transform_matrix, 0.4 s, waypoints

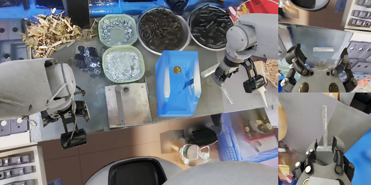R 382 -302 44, -29 -12 -95, -36 93 -1, 49. L 305 266 65, -21 -3 -98, -14 99 0, 120. Camera 177 187 877, 22 -19 -96, -16 -97 16
right matrix: -0.886 -0.364 -0.287 0.382 -0.345 0.931 -0.118 -0.302 0.310 -0.006 -0.951 0.044; gripper: 0.049
left matrix: -0.969 -0.139 -0.205 0.305 -0.136 0.990 -0.027 0.266 0.207 0.002 -0.978 0.065; gripper: 0.120

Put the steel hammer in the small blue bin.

right matrix: -0.885 -0.368 -0.286 0.383 -0.348 0.930 -0.118 -0.301 0.309 -0.005 -0.951 0.027
left matrix: -0.969 -0.140 -0.205 0.305 -0.137 0.990 -0.027 0.266 0.207 0.002 -0.978 0.065; gripper: 0.121
